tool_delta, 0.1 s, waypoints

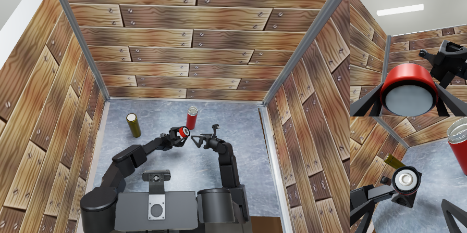R 139 1038 498, -76 33 55, 61 67 43, 99. L 69 1070 539, 69 -71 13, 18 0 -98, 67. Camera 1311, 1 86 52, 100 -1 0

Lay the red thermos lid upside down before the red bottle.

R497501498500500500501 L498502502500501500459
